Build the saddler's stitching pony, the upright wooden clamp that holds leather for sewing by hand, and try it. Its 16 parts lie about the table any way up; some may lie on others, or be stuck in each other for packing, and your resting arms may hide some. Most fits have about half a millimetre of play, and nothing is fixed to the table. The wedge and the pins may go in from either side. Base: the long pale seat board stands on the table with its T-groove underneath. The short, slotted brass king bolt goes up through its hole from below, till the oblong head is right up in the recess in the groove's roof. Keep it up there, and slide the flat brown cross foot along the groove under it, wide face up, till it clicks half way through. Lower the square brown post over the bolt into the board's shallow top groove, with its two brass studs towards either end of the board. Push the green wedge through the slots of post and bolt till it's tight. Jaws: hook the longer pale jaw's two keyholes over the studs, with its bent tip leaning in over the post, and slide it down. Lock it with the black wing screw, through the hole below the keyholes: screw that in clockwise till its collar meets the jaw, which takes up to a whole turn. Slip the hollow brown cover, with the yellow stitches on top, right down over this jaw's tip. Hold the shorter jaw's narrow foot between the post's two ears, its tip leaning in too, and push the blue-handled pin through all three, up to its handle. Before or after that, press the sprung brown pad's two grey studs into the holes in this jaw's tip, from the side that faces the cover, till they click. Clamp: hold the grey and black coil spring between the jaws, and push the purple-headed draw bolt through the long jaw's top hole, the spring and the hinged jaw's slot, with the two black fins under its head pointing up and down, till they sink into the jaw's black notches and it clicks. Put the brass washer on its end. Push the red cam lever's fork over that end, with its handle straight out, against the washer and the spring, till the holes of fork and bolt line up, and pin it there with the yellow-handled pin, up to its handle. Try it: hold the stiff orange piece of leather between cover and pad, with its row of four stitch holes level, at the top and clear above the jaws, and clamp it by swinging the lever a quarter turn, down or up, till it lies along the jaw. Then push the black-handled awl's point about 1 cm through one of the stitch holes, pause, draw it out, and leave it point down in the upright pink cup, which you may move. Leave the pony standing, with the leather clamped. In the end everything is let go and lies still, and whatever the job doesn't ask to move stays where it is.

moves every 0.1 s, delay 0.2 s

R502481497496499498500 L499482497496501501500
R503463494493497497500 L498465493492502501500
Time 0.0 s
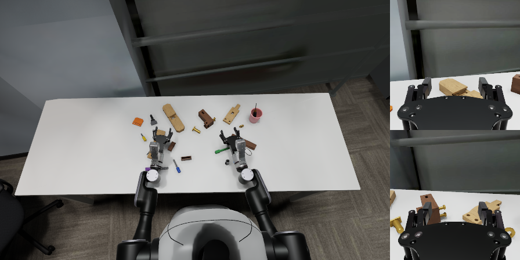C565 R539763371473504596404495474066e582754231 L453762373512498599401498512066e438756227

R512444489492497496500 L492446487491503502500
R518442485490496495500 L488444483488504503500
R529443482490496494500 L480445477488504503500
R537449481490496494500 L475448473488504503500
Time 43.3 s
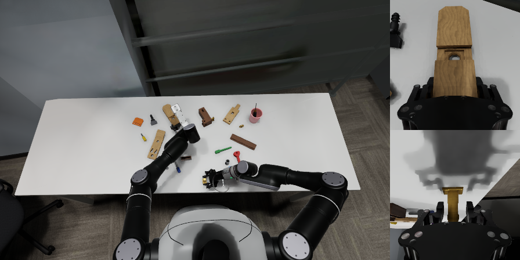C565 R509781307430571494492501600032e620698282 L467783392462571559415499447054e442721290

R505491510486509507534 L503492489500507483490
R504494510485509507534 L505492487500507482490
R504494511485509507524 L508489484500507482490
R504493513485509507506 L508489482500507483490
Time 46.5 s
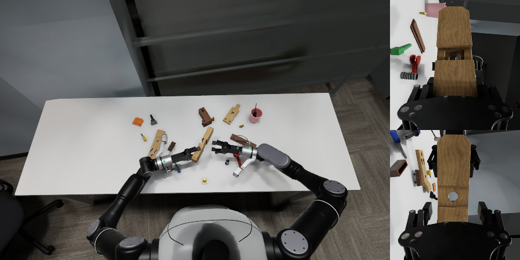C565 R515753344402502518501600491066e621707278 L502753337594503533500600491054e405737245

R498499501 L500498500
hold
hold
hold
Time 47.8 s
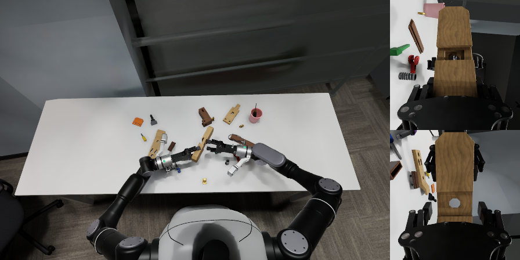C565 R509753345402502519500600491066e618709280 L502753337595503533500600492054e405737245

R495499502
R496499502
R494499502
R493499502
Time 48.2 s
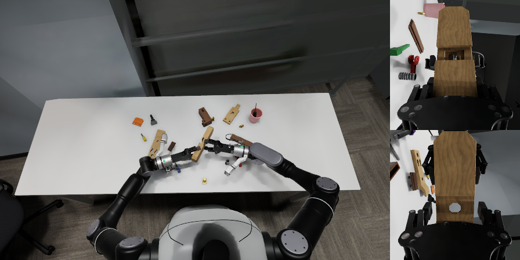C565 R507753345402502519500600491066e616710281 L502753337595503533500600492054e405737245

R494499502
R497499502500500500460
R500499502500500500460
R501499501500500500460
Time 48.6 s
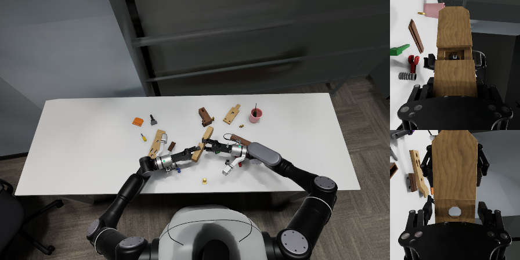C565 R504753346402502519500600491054e615710282 L502752337595503533500600492054e405737245

R501499501500500500460
R501499501500500500460
R501499501500500500460
hold
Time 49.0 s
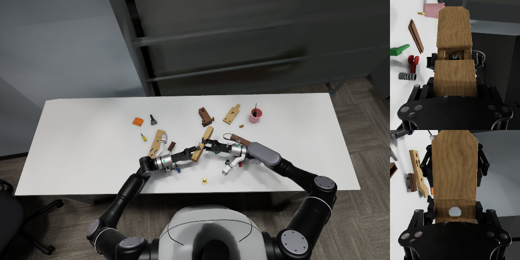C565 R504753346402502519500600491054e615710282 L502752337595502533500600492054e405737245

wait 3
L500501500500500500514
L500501500500500500512
L500501500500500500511
R498499499
R498499499
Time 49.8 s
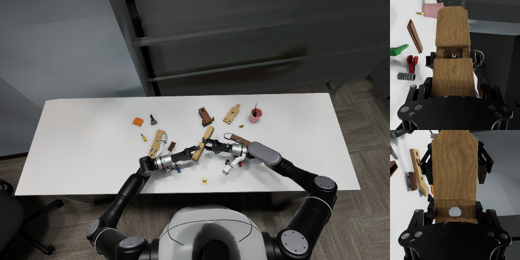C565 R505753346402502519500600490054e615710282 L502752337595502533500600492065e405737245

R498499499
R498499499
hold
hold
hold
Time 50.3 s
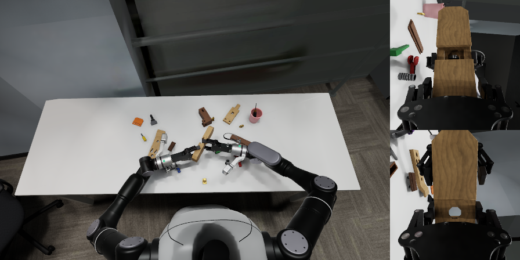C565 R504753346402502519500600490054e615710282 L502752337594502533500600492065e405736244

hold
L486500495
L472499490
L475499494
L474497496501500503500
L469494495503500505500
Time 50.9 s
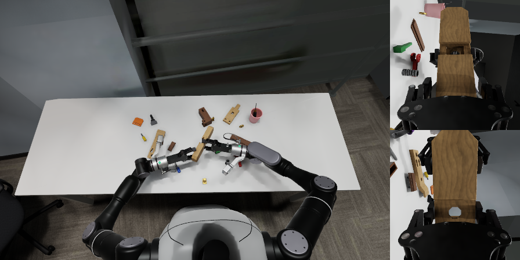C565 R504753346402502519500600491054e615710282 L494753334595503532500600492065e400733241

L466494497503499506500
R508497499496500497490 L468494496503500507500
R517493498491500494490 L465492497504500507500
R521492499490500493490 L465492499504500507500
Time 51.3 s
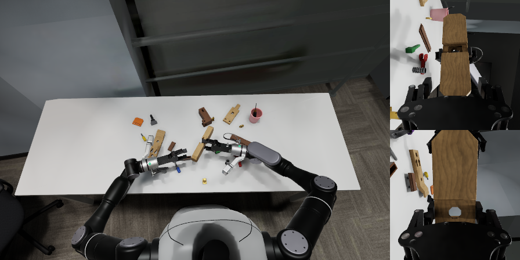C565 R506752346402505519503599486054e617708281 L481750332594510532491600496065e394726237

R517493497489500492490 L465492498504500507500
R515494495489500492490 L464491498504499507500
R514494495490500493490 L466492498503499506500
R514496494490501492490 L466492497503500506500
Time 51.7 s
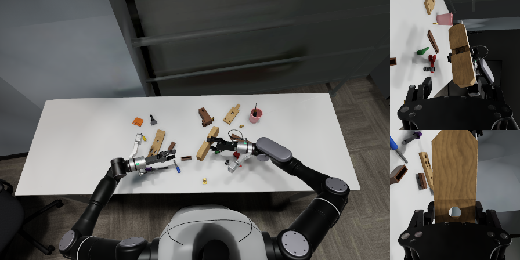C565 R513750345403519518513595471054e623701278 L467747331593517533482598500065e389718234

R514496493489502492490 L464492498503500507500e487472494
R513496493490502492490 L464492499503499506500e488471495
R511497492490502492490 L464492499503499507500
R511498491490502492490 L463493498504500508500
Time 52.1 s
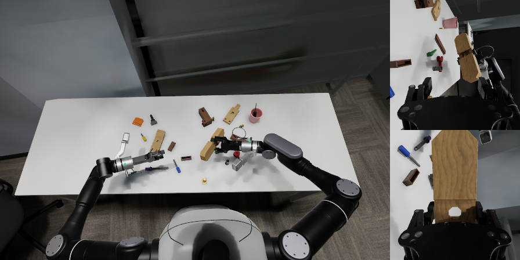C565 R517748343406531517521588458054e626695276 L455745330591522534475597504065e385710231

R510498491491502493490 L465491499504500507500
R509500490490503492490 L465492499504499508500
R508501488489503491490 L463493499505499509500
R506501488491503492490 L466493499505499509500
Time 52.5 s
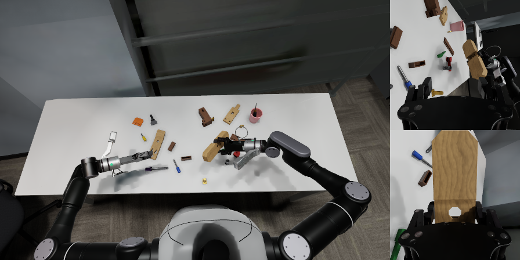C565 R521748340411543515529578444054e629691273 L442742328589530535465593508065e382701229

R506502486489504491490 L481496500502499505500
R506504482486505490490 L494498500
R503505480487506489490
R501507479487507488490
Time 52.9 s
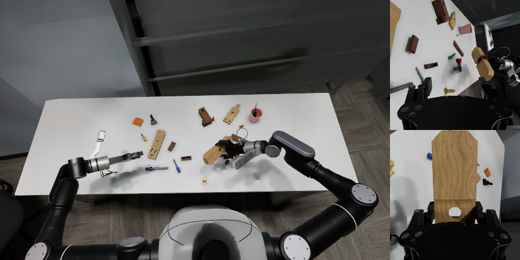C565 R524749334419557512534563430054e630687271 L433741328586536537458590511065e381696227

R497509477487507488490
R496511478487507488490e496502506
R492513477487508488490e493504511
R489513478488509488490
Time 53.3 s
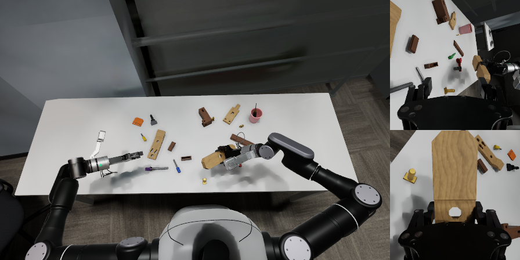C565 R524754326434575509534540415054e629686273 L433741328586536537458590511065e381696227

R487516476489508488490
R486517478489508487490
R483520479490509487490
R481521481491510487490
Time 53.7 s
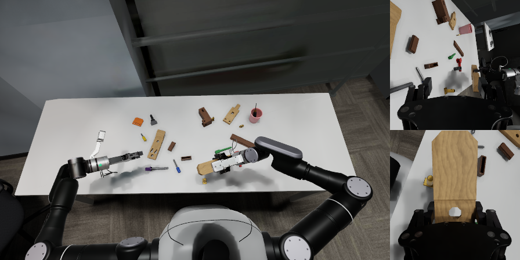C565 R520759318448585505527522406054e624687280 L433741328586536537458590511065e381696227

R480524481491510487490 Le499495502
R481522485492509489490 Le499495502
R487514490494506493490
R490512494496505495490
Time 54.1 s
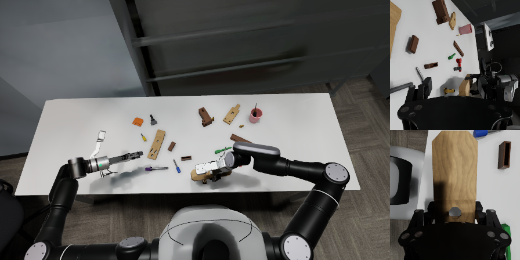C565 R512768311465594501516507401054e612691291 L433741328586536537458590511065e381695227

R490512495497505495490
R490511493497504495490
R492509495497503496490e484499510
R495506497498502498490e490492507
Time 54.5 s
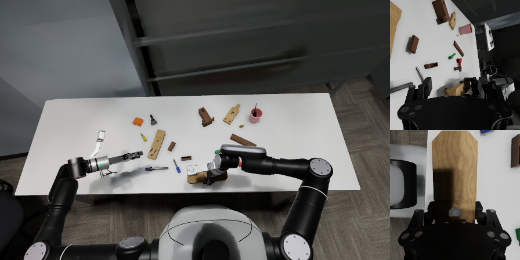C565 R508773308473596498509501400054e604695296 L433741328586536537458590511065e381695227

R499506501
R500507500
R500509499
R500510498e497493503
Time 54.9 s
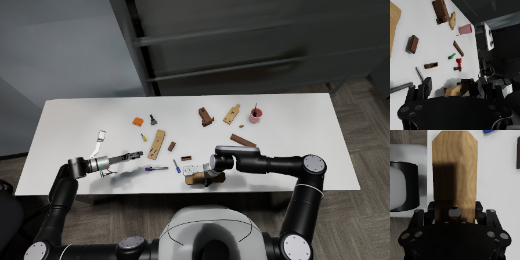C565 R507775308474597498508500400054e601694298 L433741328586536537458590511065e381695227

R500509499e496490504
R502505501
R501503501
hold
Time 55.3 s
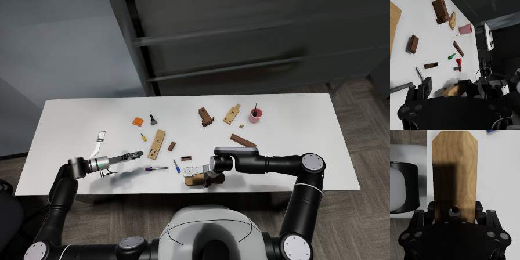C565 R507777308474597498508500400054e600693299 L433741328586536537458590511065e381695227

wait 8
R500501499
R500503499500499501490
R500505500
R501506501e497490503
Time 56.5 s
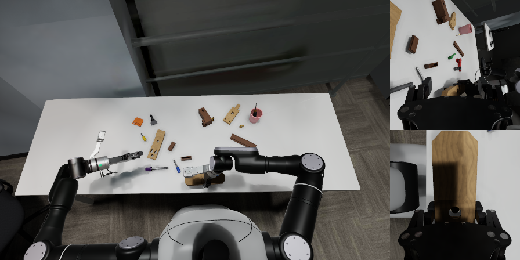C565 R507778307474596498508500400054e599692299 L433741328586536537458590511065e381695227

R501507501e495489504
R502506503
R501506502
R500506501
